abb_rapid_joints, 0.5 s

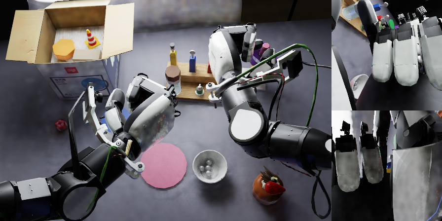R joints -29 -83 69 -106 -46 -30, 580 -155 132, 46 -52 -72, -78 -63 -4, 11, tips 40 89 66, 43 52 70, 22 73 5, 37 71 -9, 48 71 -25. L joints 40 -64 47 152 36 -2, 485 109 143, 58 22 -78, 40 -92 4, 23, tips 45 -96 69, 44 -46 72, 22 -72 11, 34 -72 -3, 47 -70 -18. Camera 136 -7 712, 47 7 -88, 1 -100 -8
T_ROB_R: MoveAbsJ [-29.0,-83.2,69.2,-106.4,-46.4,-30.1], vmax, fine, tool0;
T_ROB_R: g_MoveTo 11.2;
T_ROB_R: Set_thumb [40.2,89.0,65.5];
T_ROB_R: Set_index [42.7,51.8,70.3];
T_ROB_R: Set_middle [22.1,73.5,4.7];
T_ROB_R: Set_ring [36.7,71.4,-9.1];
T_ROB_R: Set_little [48.4,70.5,-25.3];
T_ROB_L: MoveAbsJ [39.6,-63.7,46.6,152.3,36.4,-2.0], vmax, fine, tool0;
T_ROB_L: g_MoveTo 23.4;
T_ROB_L: Set_thumb [44.5,-95.6,69.4];
T_ROB_L: Set_index [44.1,-46.2,71.8];
T_ROB_L: Set_middle [21.9,-72.3,10.9];
T_ROB_L: Set_ring [34.5,-71.7,-3.2];
T_ROB_L: Set_little [47.1,-70.1,-18.2];

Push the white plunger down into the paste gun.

T_ROB_R: MoveAbsJ [-28.8,-83.2,69.2,-106.4,-46.4,-30.2], vmax, fine, tool0;
T_ROB_R: g_MoveTo 29.4;
T_ROB_R: Set_thumb [40.0,95.3,67.2];
T_ROB_R: Set_index [42.9,48.0,71.6];
T_ROB_R: Set_little [48.3,70.5,-25.4];
T_ROB_L: g_MoveTo 29.2;
T_ROB_L: Set_thumb [44.6,-94.8,69.2];
T_ROB_L: Set_index [44.1,-46.6,71.6];
T_ROB_L: Set_ring [34.4,-71.7,-3.3];
